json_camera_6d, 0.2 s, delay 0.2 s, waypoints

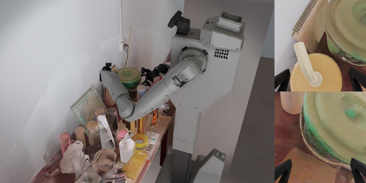R 41 -92 2235, -73 36 58, 3 -83 56, 90. L -216 -101 2165, 1 17 99, 100 1 -1, 90. Camera 1373, 0 -83 -56
{"right": {"position": [0.041, -0.092, 2.235], "rotation": [-0.681, -0.423, -0.598, 0.026, -0.830, 0.557], "gripper": 0.090}, "left": {"position": [-0.216, -0.101, 2.165], "rotation": [0.008, -0.986, 0.169, 1.000, 0.006, -0.008], "gripper": 0.090}}

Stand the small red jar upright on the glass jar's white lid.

{"right": {"position": [0.041, -0.092, 2.235], "rotation": [-0.681, -0.423, -0.598, 0.026, -0.830, 0.557], "gripper": 0.089}, "left": {"position": [-0.226, -0.112, 2.109], "rotation": [0.134, -0.966, 0.221, 0.991, 0.131, -0.032], "gripper": 0.033}}
